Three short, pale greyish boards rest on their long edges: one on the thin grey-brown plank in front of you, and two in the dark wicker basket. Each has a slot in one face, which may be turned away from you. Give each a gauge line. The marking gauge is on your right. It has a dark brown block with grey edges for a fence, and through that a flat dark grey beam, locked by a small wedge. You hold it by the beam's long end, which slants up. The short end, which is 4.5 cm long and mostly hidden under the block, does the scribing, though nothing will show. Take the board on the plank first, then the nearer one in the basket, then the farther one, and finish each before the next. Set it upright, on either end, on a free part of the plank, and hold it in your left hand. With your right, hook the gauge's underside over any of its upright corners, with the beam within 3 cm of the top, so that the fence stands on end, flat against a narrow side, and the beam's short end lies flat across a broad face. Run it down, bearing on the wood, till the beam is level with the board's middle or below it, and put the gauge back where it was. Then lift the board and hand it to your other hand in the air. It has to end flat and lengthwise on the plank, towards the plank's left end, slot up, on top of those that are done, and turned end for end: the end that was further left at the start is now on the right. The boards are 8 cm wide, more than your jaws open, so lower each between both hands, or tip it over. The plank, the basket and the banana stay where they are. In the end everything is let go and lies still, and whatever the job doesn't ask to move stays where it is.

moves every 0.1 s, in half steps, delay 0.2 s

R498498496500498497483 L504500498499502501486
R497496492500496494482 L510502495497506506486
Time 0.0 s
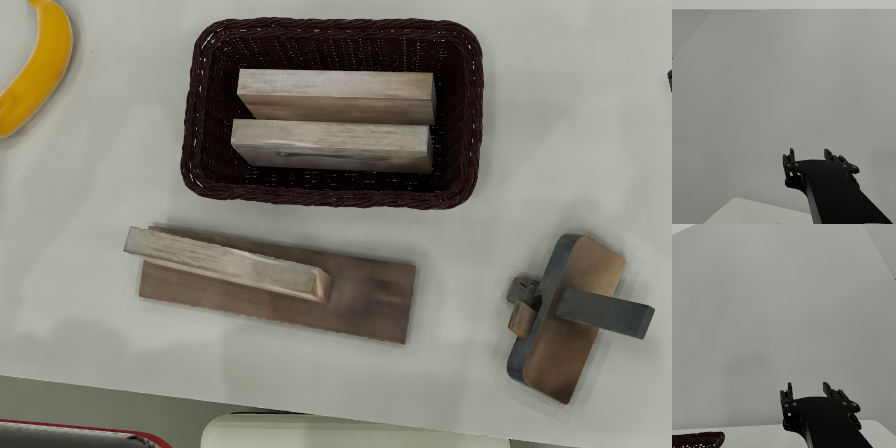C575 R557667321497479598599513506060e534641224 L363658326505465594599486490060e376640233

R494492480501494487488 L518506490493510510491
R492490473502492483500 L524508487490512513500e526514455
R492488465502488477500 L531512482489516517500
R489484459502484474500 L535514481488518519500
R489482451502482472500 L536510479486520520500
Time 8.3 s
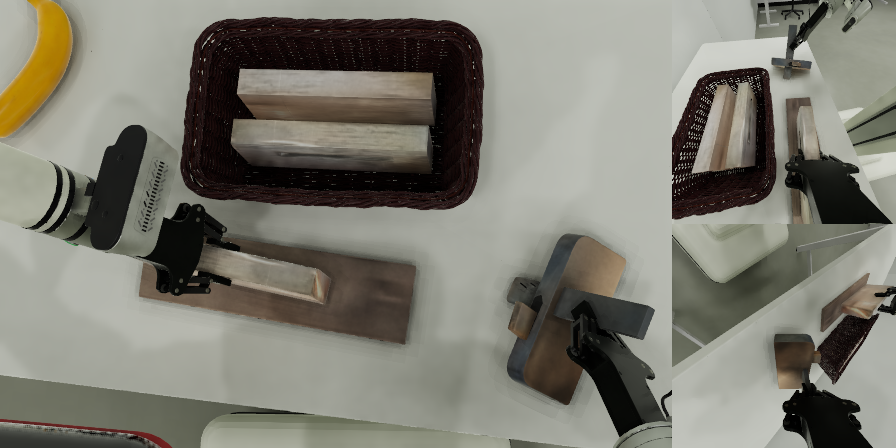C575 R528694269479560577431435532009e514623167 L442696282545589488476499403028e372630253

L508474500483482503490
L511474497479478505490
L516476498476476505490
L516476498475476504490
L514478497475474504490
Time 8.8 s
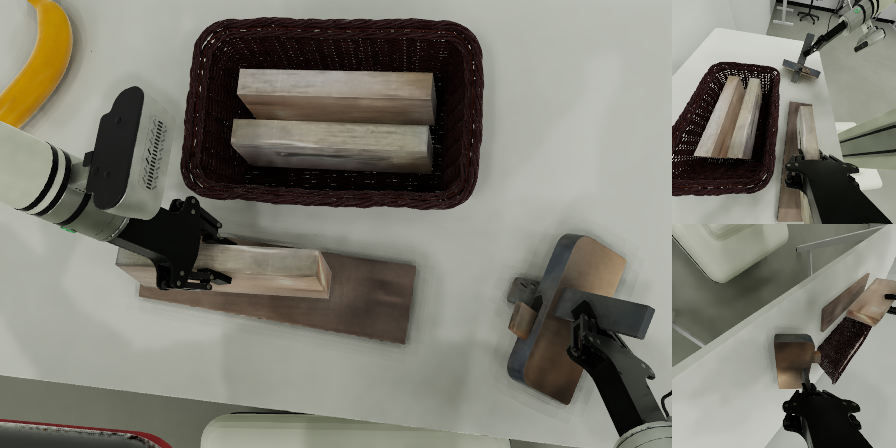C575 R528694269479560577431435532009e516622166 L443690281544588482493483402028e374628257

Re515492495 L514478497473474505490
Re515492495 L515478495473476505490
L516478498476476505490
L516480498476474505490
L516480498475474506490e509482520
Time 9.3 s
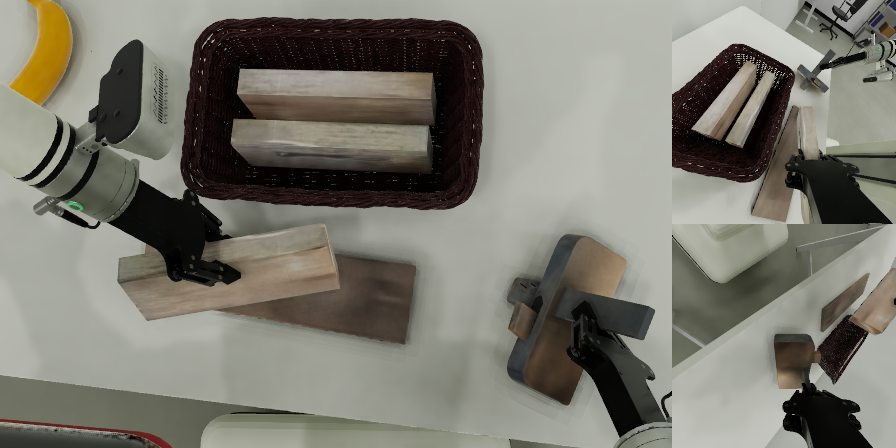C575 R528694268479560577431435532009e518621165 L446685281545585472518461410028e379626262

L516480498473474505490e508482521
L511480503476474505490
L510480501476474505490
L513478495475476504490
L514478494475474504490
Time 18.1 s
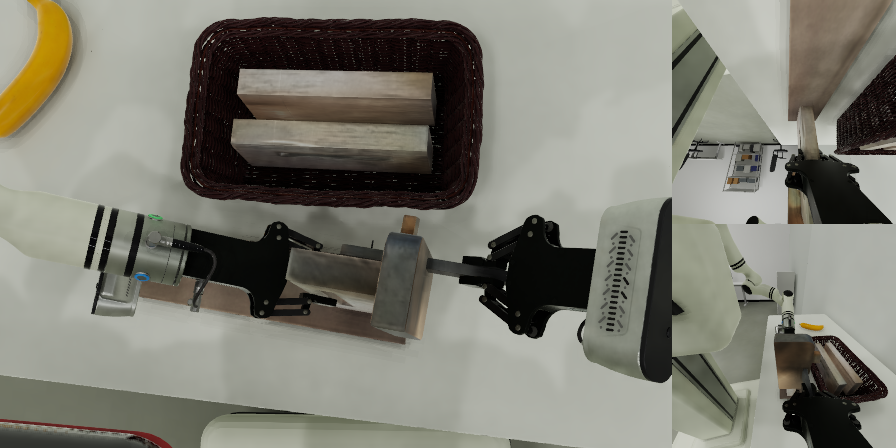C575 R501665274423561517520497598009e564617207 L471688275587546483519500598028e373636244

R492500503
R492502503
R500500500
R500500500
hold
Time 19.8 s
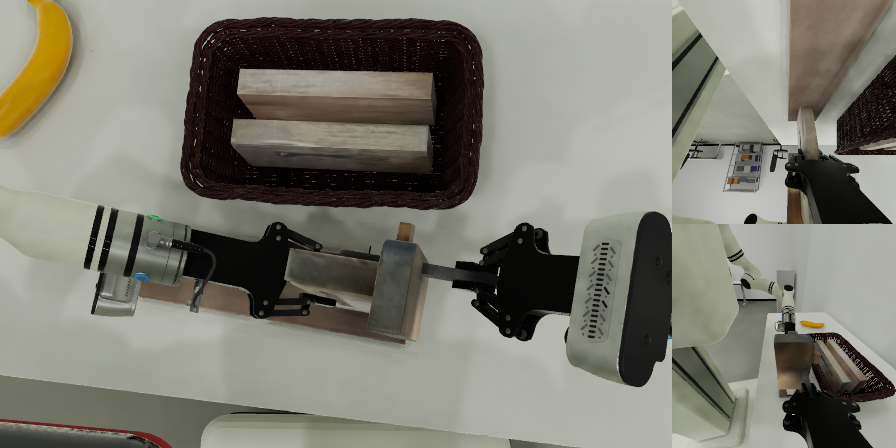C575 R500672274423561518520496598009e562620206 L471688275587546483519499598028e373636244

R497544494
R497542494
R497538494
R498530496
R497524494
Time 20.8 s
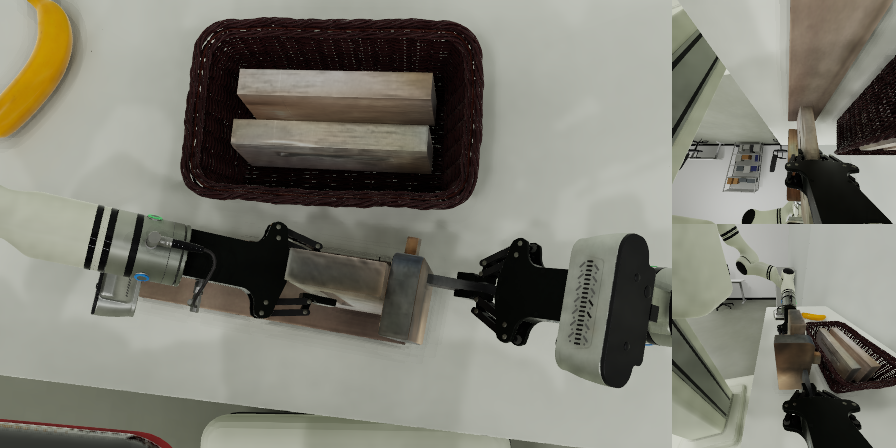C575 R500687274423561519521496598009e557626207 L471688275587546483519500598028e373636244

R497516494
R497510494
R497504494
R497504494
R497504494
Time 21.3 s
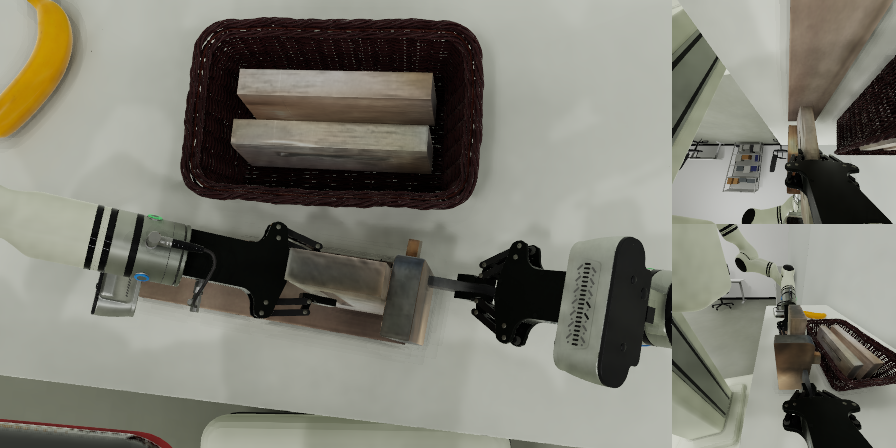C575 R500690274423561519521497598009e556627208 L471688275587546483519500598028e373636244

R498502496
R498502496
R497502494
R498502496
R498502496
R508502497
R517502500501498499492
R530498501505498494492
R540494502510498490492
R541492503517498485492
R538492503522496482492
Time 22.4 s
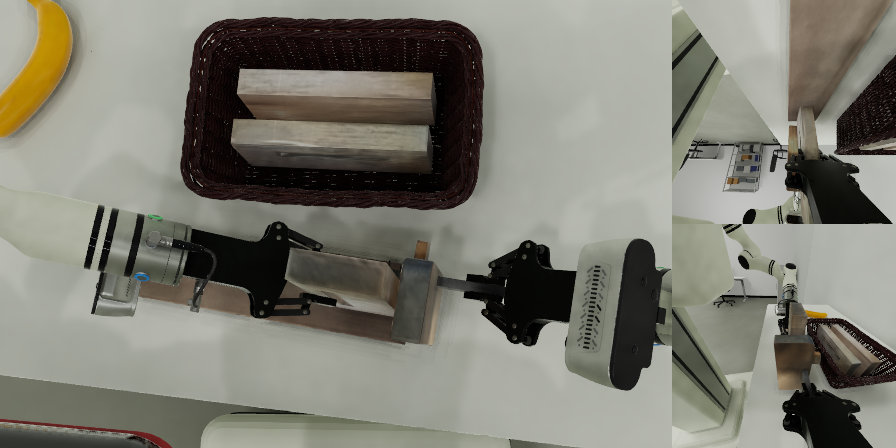C575 R504690274425563519518492598009e557626207 L471688275587546483519499598028e373636244

R533494503526496478492
R530494503526496475492
R531490510527496471492
R534486516529498469492
R533486515530498471492
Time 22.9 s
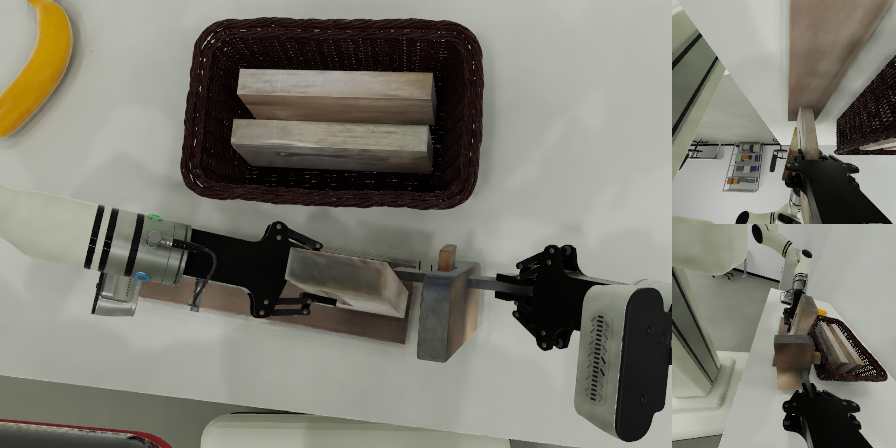C575 R510688274435570528510471595009e557623199 L471688275587546483519499598028e373636244

R531490510527496471492
R525494499526490472492
R520494491525486474492
R518498484523484475492
R518498484525484474492
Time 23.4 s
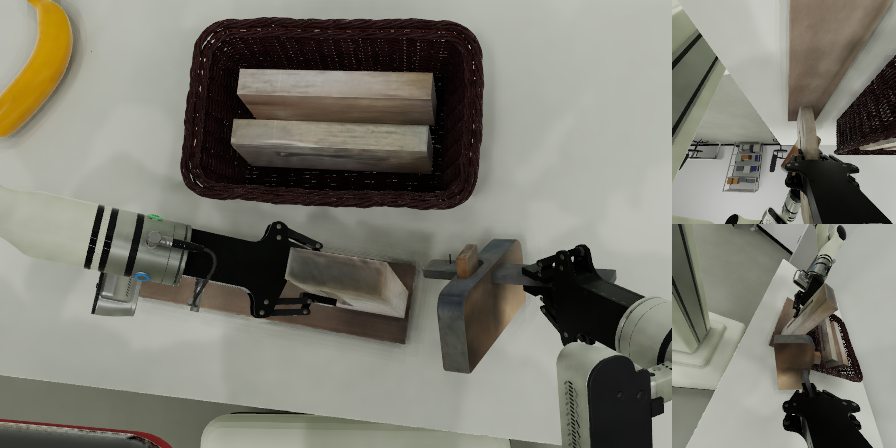C575 R516686275450576541492448585009e554620188 L471688275587546483519499598028e373636244

R521500489525488477492
R524500495526490478492
R525504499526492478492
R524506495526492478492
R524504498528492477492
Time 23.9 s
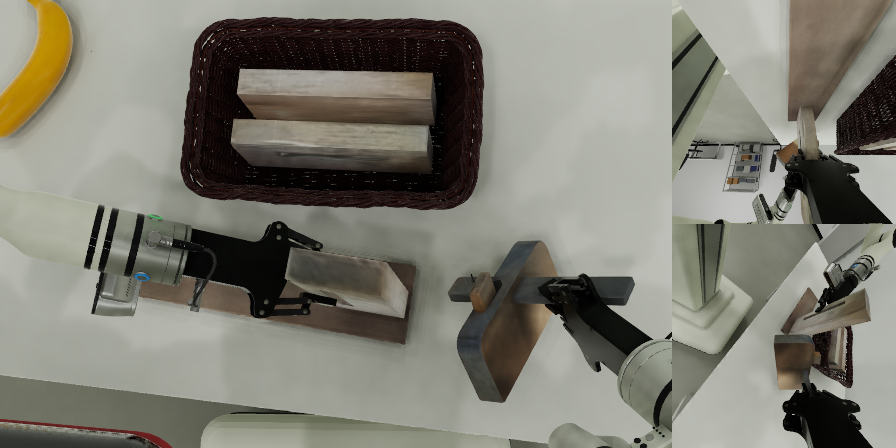C575 R520687272460576552467435569009e547618176 L471688275587546483519499598028e373636244

R524502498526494478492
R525502499528496477492
R525504499528498474492
R524510498526500475492
R523512497523498478492
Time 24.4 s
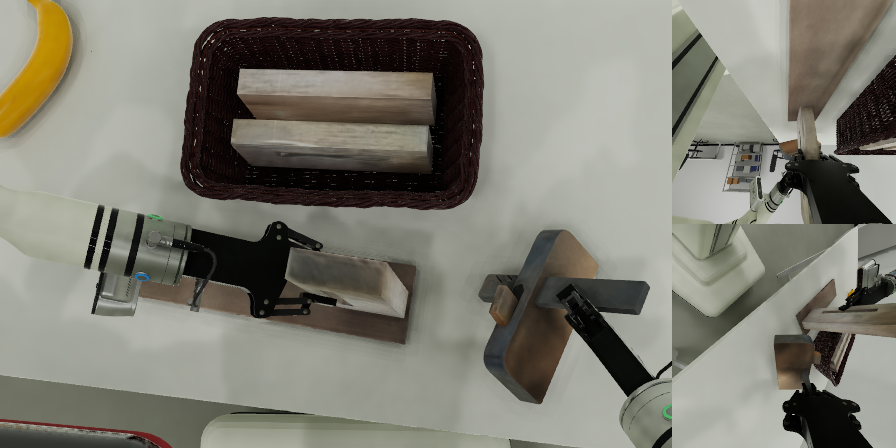C575 R525688271472568568443431544009e533617167 L471688275587546483519499598028e373636244

R520514494517500485492
R514512494511502491492e459514500
R511512494508502494492e465514502
R508508497506502497492
R508508497
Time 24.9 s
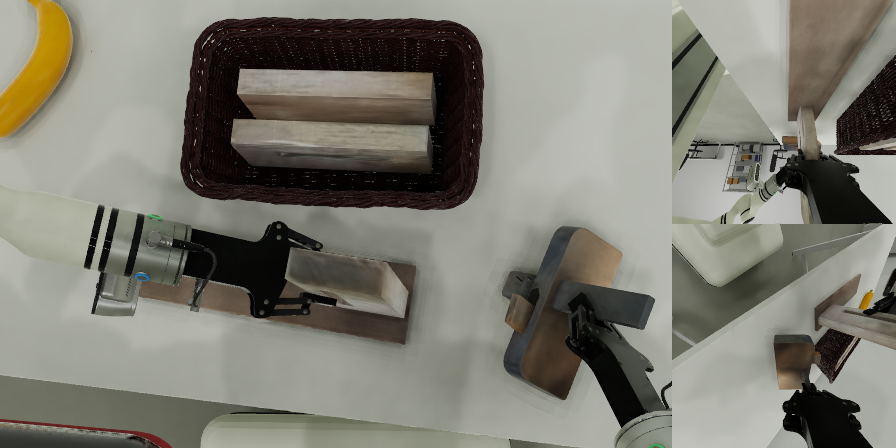C575 R527691270477561576432434533009e522619165 L471688275587546483519499598028e373636244

R507510496
R507512493
R506506497
R508502500
R508498500
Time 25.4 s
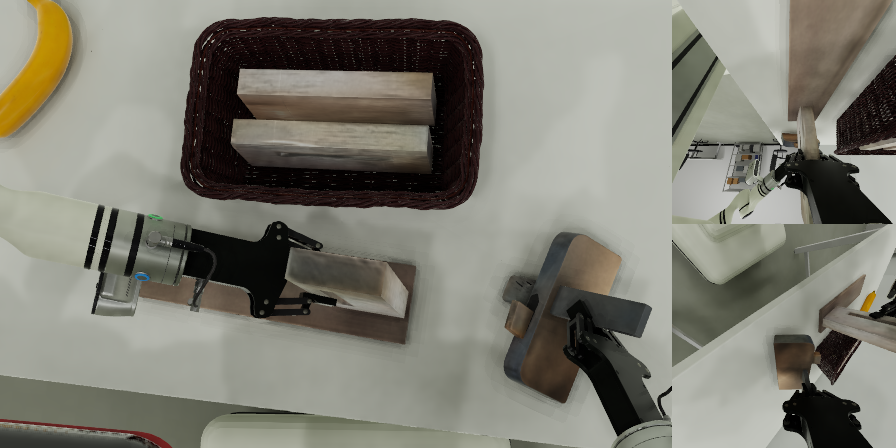C575 R527694269478560577432434531009e519620165 L471688275587546483519499598028e373636244

R507498501
R507498501
R507498501
R507498501
R506500500
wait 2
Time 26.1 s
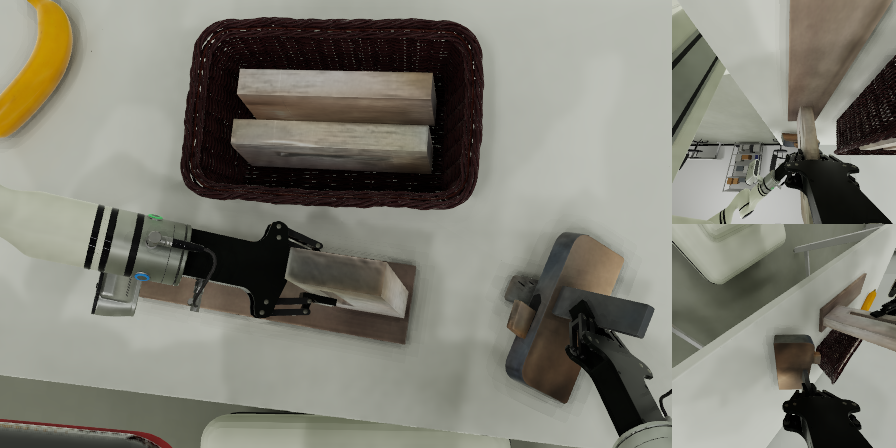C575 R527694269478560577432434532009e519621165 L471688275587546483519499598028e373636244

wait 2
R500500500501500499540
R500500500501500499540
R500500500500500500537
R500502497500500500517
R501496490
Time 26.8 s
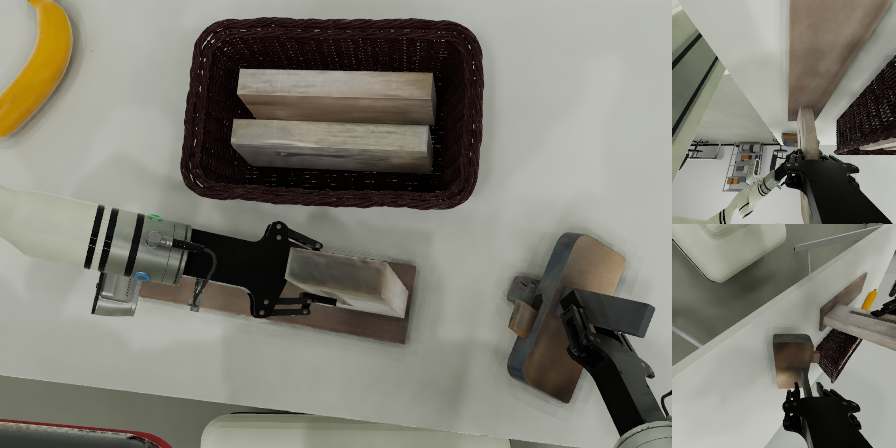C575 R528693269479559578432434532041e519620165 L471688275587546483519499598028e373636244

R502488483497498500500
R505478474492494503500e529470484 L499496501e486490512
R508474466487488502500 L499490501501502501490e483486515
R505474463483480503500 L494482503502504504490
R499474463479476508500 L494478503503506506490
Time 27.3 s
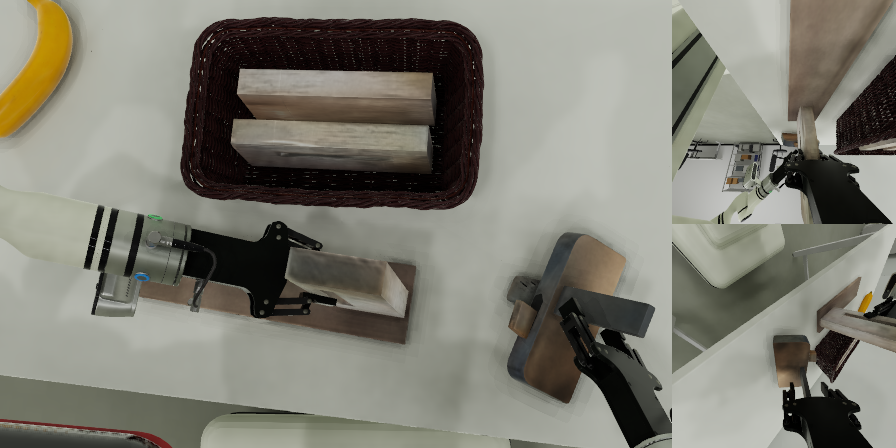C575 R529690264475563574432434533052e524616163 L470688275587546483519500598028e372635246

R492474473483474506500 L492476503505508510490
R482476481492472503500 L490476505506510511490
R467476494504474498500 L486474506509512514490
R458476501515476495500 L482474508508514518490
R446476507524478495500 L482474510508516518490
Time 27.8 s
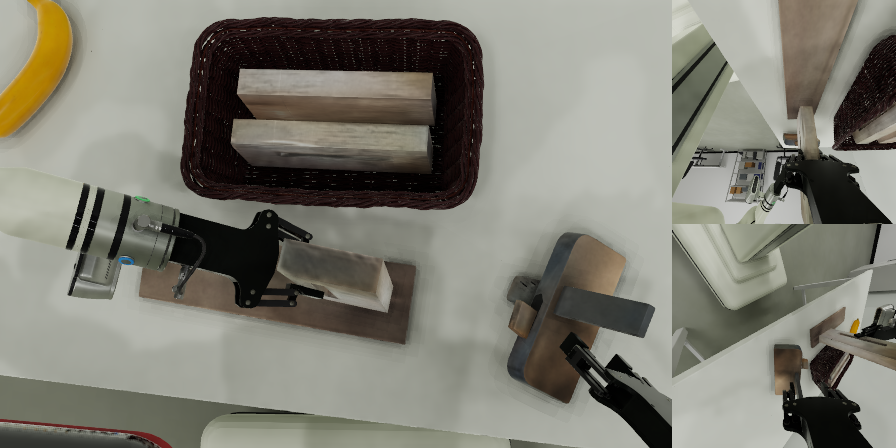C575 R526684258459569560428435525052e536609163 L468682276582554480525499597028e369629252

R442476509528480494500 L481474512509516520490
R439476512529480492500 L481474512509516520490
R441476510528480494500 L481474512509516520490
R439474512530478495500 L481476512509516520490
R439474512531478493500 L482474510509516520490
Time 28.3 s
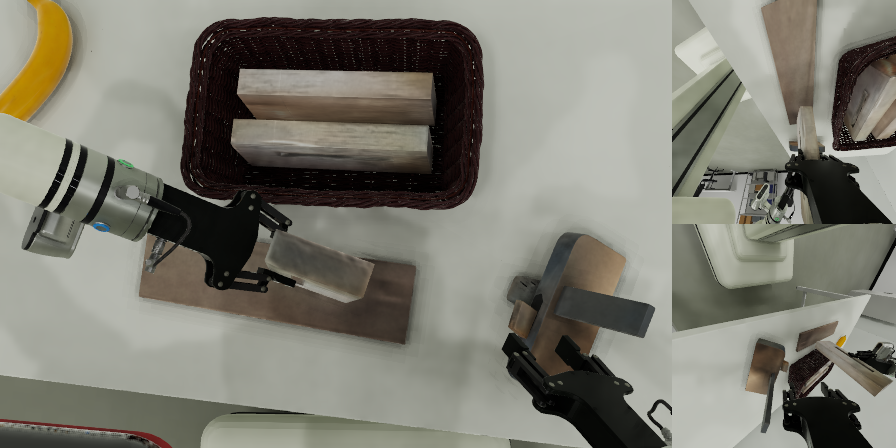C575 R514679260452558566421439497052e530612162 L463677278569567474536499593028e368621262

R441476510531480493500 L482474510509516520490
R441476510531480493500 L481474512509516520490
R442476512530480495500 L481476512508516518490
R441474513530480495500 L481474512508516518490
R440474514531480493500 L482474510506516520490
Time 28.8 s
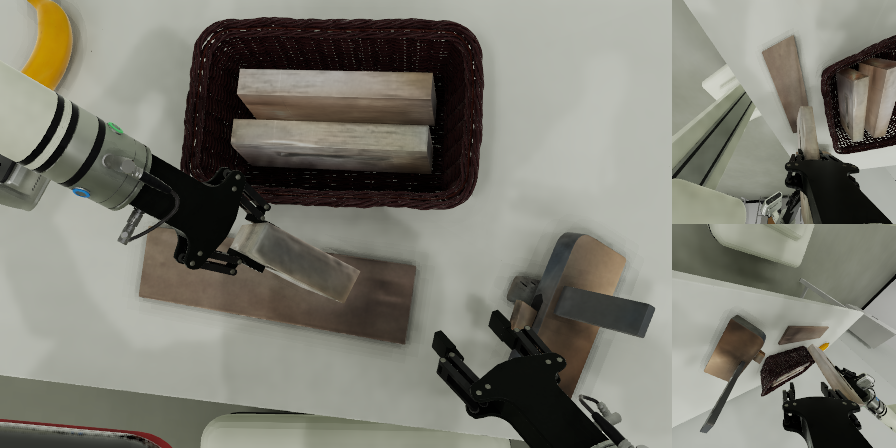C575 R500673263443543570420450465052e522617163 L458671281553580471548500588028e373609272

R439472512532478492500 L483474512508514521490
R439474512529478492500 L485476510508514518490
R439474512529478492500 L486478509508512515490
R439474512532478492500 L487484507505510513490
R439476512531478493500 L490486507505508510490
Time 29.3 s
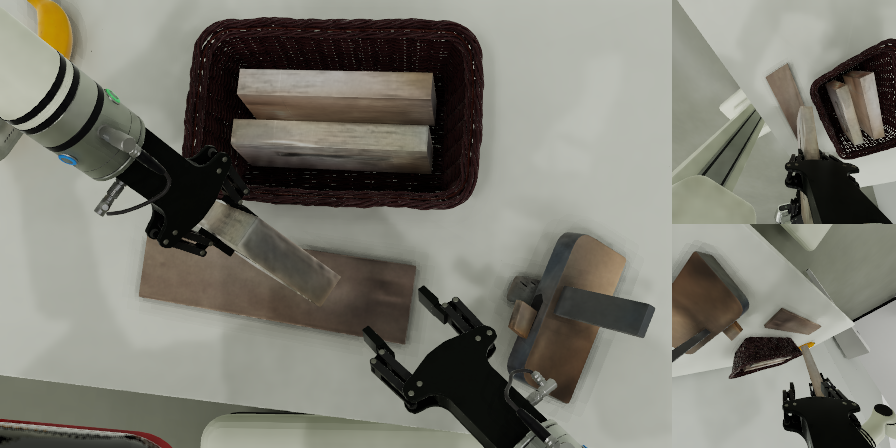C575 R484666266432528567427472438052e518623167 L453665284534590471558504581028e380598279

R438482519525482494500 L493488504503506508490
R440488523520486494500e511520521 L494490503503506506490
R457492520514490497500e519512515 L496494502
R465498517507492498500
R469502518504496498500
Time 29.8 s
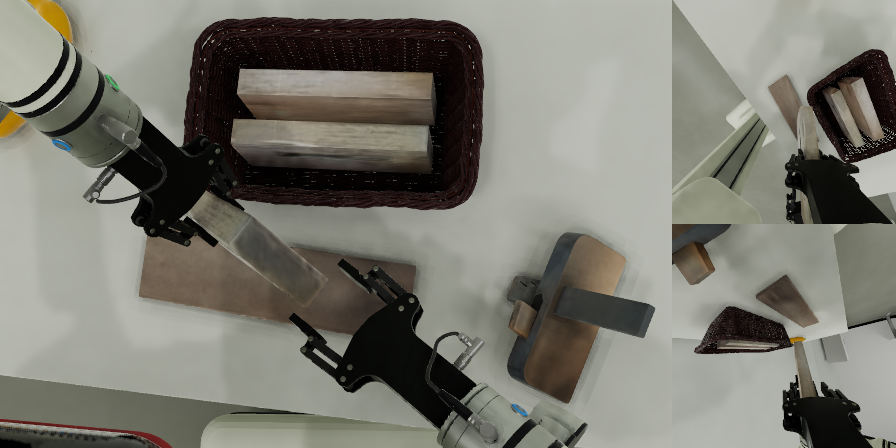C575 R471662270424519562435489425052e518628171 L451663285527592472562506578028e383594281

R471500516
R478498515504498498500e516504509
R482498513e526502508
R489500506
R490500505
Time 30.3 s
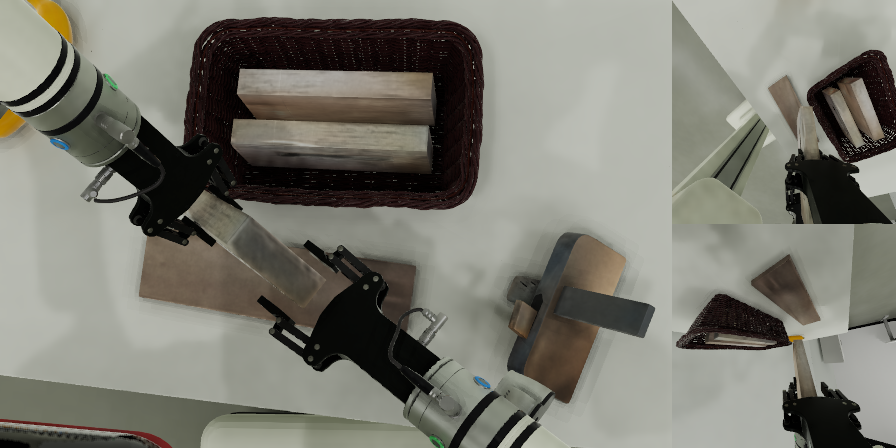C575 R465663274423519561437492423052e520630174 L451662285527592472562506578028e383594281

R489500506
R486502509e514504508
R485502510e519502509
R490502505
R496500502
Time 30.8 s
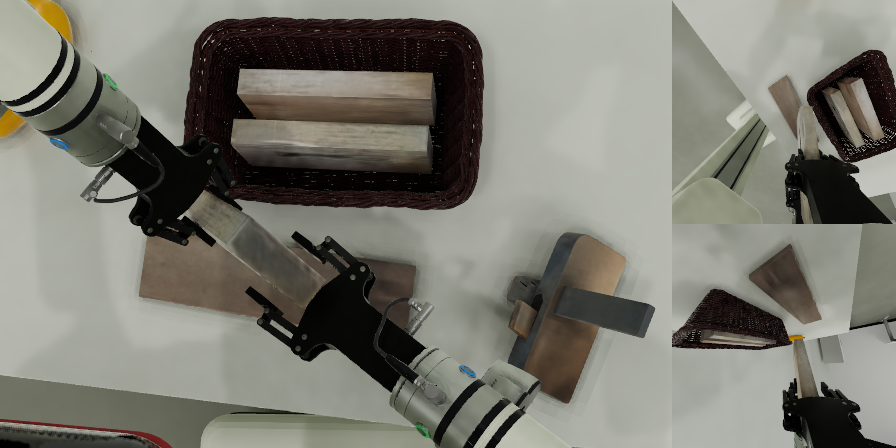C575 R462663276423518561437492423052e522631176 L451662285527592472562506578028e383594281

hold
hold
hold
R499500499501500501460
R499500499501500501460
R497498500500498500460
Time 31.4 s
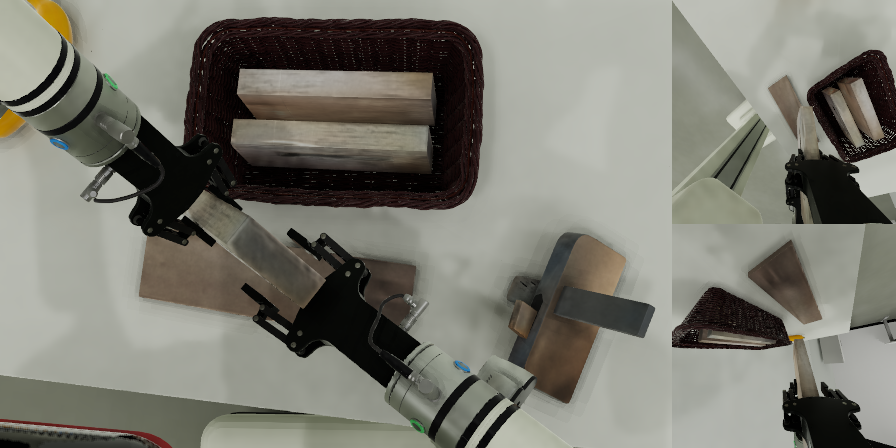C575 R462663276423518561437493423046e524631176 L451662285527592472562506578028e383594281

R497498500500500500473
R500498500501500501473
R500498500501500501473
hold
hold
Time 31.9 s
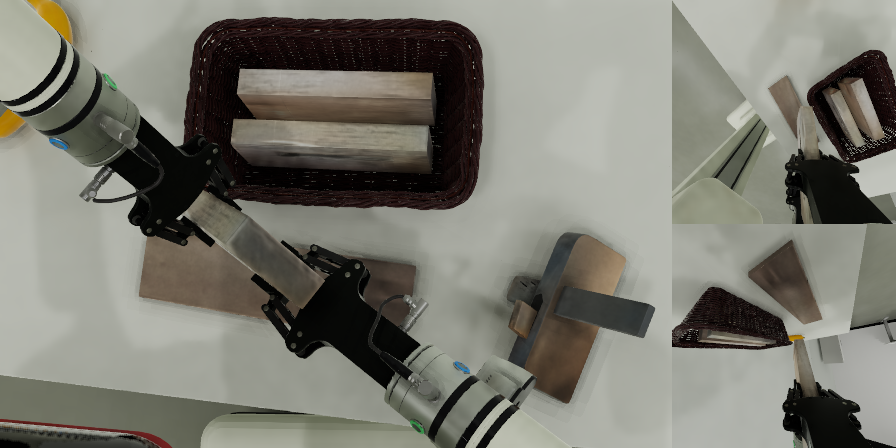C575 R462663276423518561437493422028e524631176 L450662285527592472562506578028e383594281

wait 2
L503500500500500500514
L501500501500500500510
L500500500499500501508
L499502499
hold
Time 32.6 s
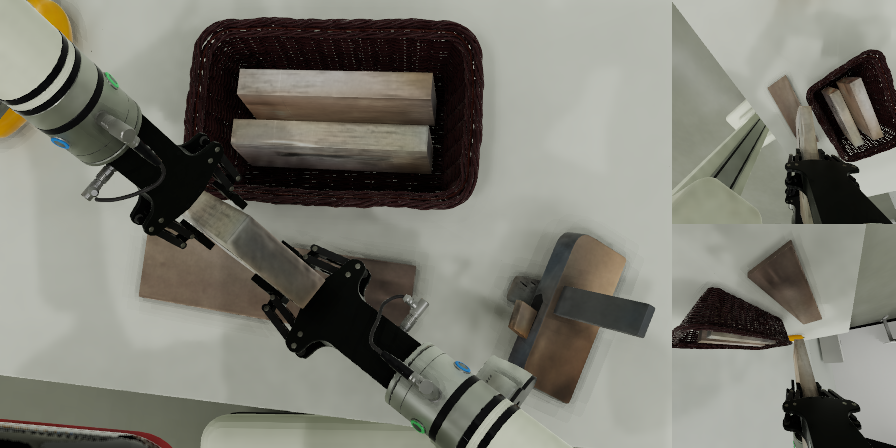C575 R462663276423518561437492422028e524631176 L451662285527592472562506578037e384594281

hold
L493490504
L488480510
R497502500497500500490 L484468520503502500500
R497504500494502503490 L479462525504506498500
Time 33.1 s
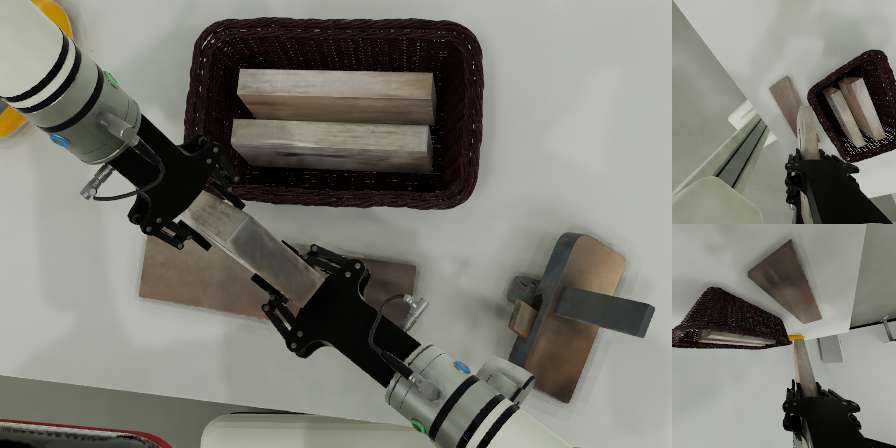C575 R462663276423518561437493422028e524631176 L450661285526592471563507578037e384593281

R494508500490504507490 L484462529507514496500
R493514499486506512490e508498500 L488468527511520494500
R490516499484508517490e508498500 L498482520514528494500
R490520499481508518490 L505492515514532494500
R490520499479508519490 L508498515514532494500
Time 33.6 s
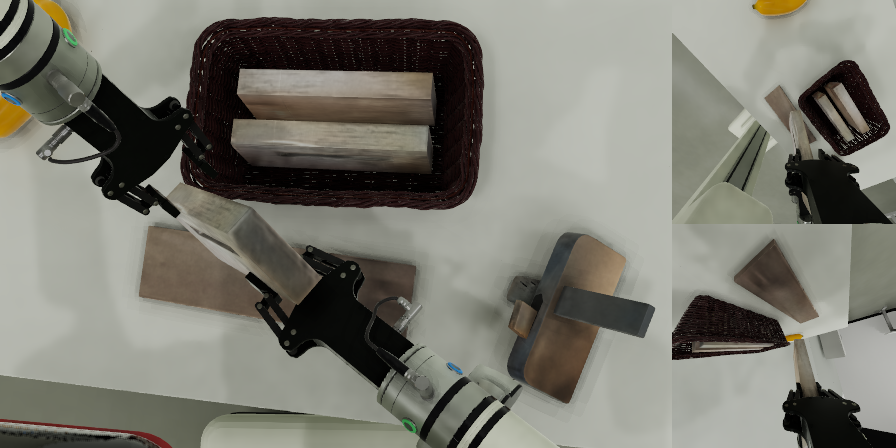C575 R460664276423517562436482425028e523631176 L447654291525593473573500569037e383588282

R489518500479508519490 L509498514515532492500
R487518499478508520490 L509498514515532492500
R487518499478510520490 L509498514515534492500
R490518499476510519490e503498500 L510498512515534492500
R491520497476508519490e510498501 L510498512515532492500
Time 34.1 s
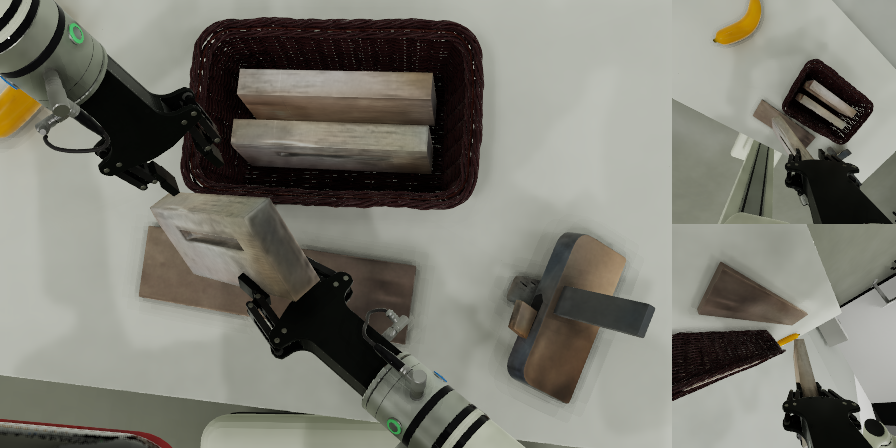C575 R457669276425515564437456436028e522632177 L448653295524595479591486539037e385586283

R491520495476508519490 L510500512515532492500
R491520495476508519490 L509500514515532492500
R491518497478508520490 L510504512515534492500
R492520500476508519490 L510506512515534492500
R489518500476508519490e510502504 L510510512515532492500
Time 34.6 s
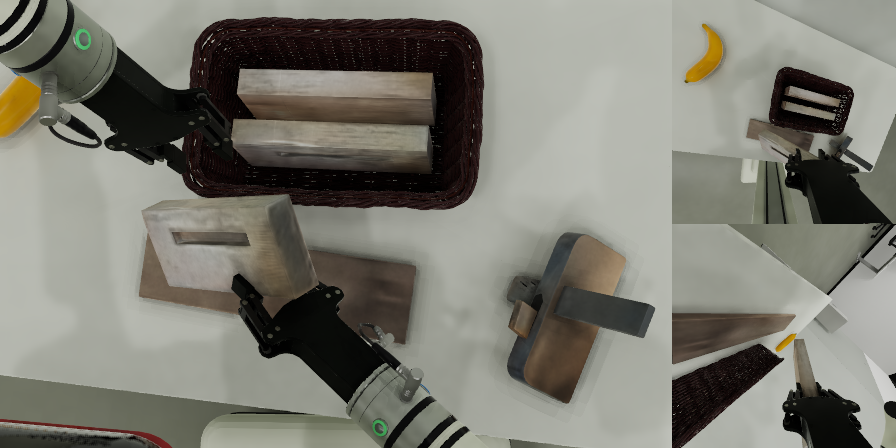C575 R455673276427515567442435451028e521632177 L450653297525596484597477511037e386586283

R489516500476506519490e514502505 L507514513514532494500
R491518497475504518490 L506518511514532494500
R492518500476506516490 L507518513513532493500
R490518499476506516490 L506518514513532493500
R489518500476506519490 L506516514514532494500
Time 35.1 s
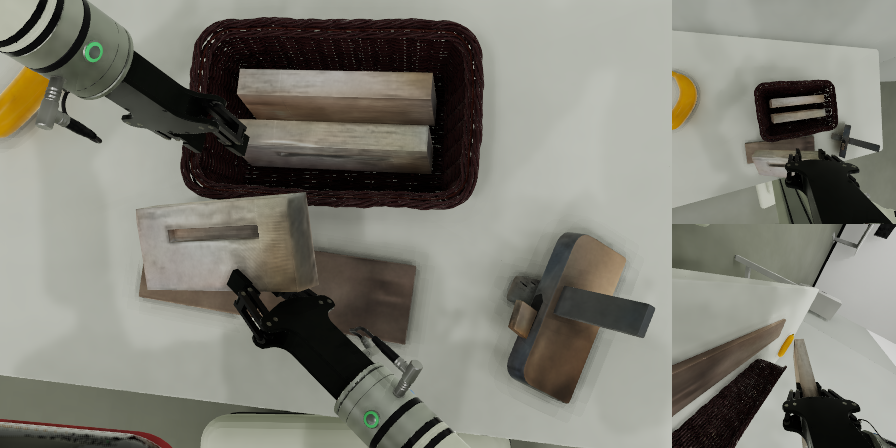C575 R452677276429517568453416472028e522633179 L453656301528596490592471473037e386588282

R484516502476502519490e520508516 L506516511515532492500
R480516501475500518490e526508522 L506518511515532492500
R477516495475498515490 L506518511514532494500
R476518494475496515490 L507518513513532493500
R474516495475494515490 L507520513513532493500e500524494
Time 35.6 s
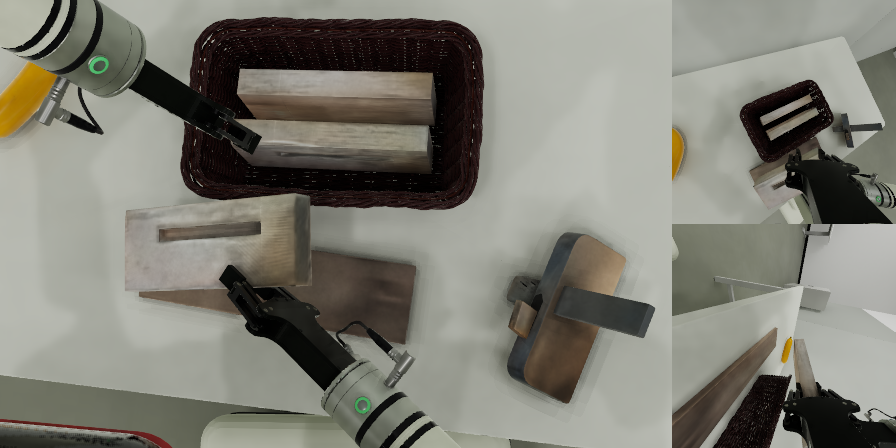C575 R449681277428519567467406492028e525634182 L455659304531595493578471445037e385591282

R474516498476494513490 L505524513514530494500
R479516496478498512490 L507528510513532493500
R482518496476500513490 L506530511514532491500
R489520497476506513490 L506532511514530494500
R496518499481512512490 L506534511514530494500
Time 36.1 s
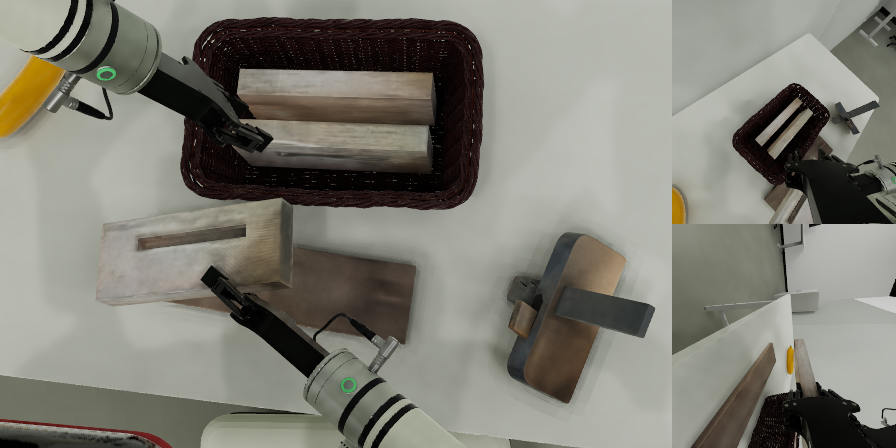C575 R443685276424523560481403513028e528637188 L457664307536593496555475420037e385596281

R503518500483520512490 L509532511513532493500
R508520500483524512490 L506534511513532493500
R510524501483522512490e461496477 L507534510513532493500
R507528501485520513490e466498487 L506534508513530493500
R501530499486516512490 L506532508513530493500
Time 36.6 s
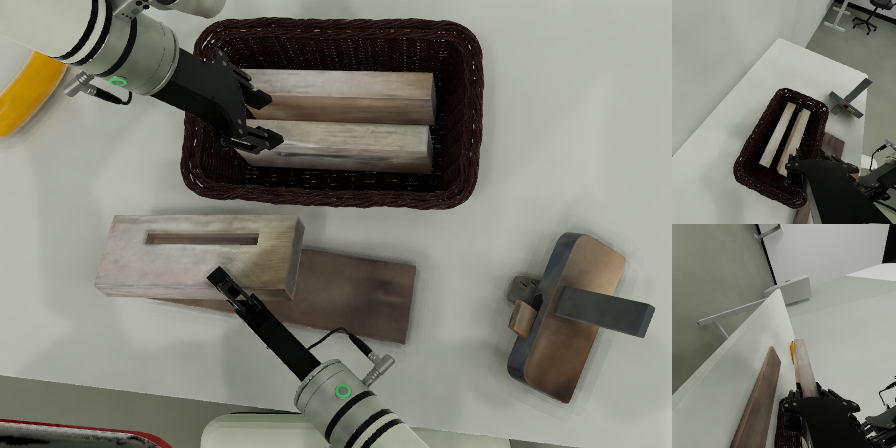C575 R443690277430525567495405531028e522637185 L459672310541591497526485404037e385600280

R499528499488512510490 L507530507513530493500
R500518500495506506490 L506520503507518496500
R500514500496502504490 L506514503503510497500
R497514500 L504514504503512497500
R497516500497500503490 L504512504504512496500
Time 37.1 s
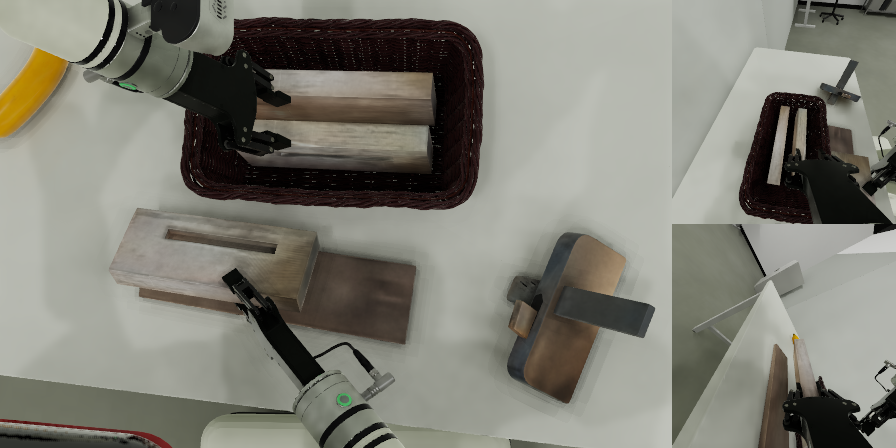C575 R444697277435527571506409540028e516637184 L460679312544589496500495400037e387604278

R497510500 L506508503504510496500
R497510500 L504506501503506497500
R497510500 L501506501501504499500
R499512499499500501490e509506514 L501506501501506499500
R500506500e513506512 L501504501
